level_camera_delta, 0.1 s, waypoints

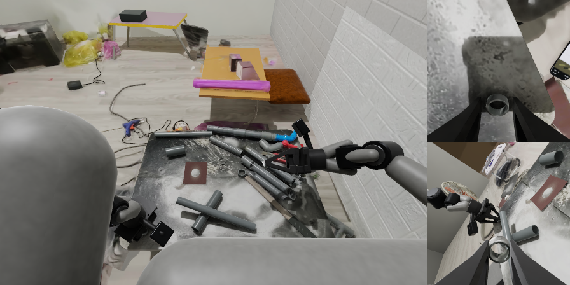R 143 458 348, -99 15 4, 15 80 58, 20. L -207 598 224, 0 100 1, -49 1 -87, 31. Base. Camera 611, -1 73 68, 100 2 0

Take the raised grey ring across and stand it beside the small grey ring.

R480490500496499516494 L505490500500500500501
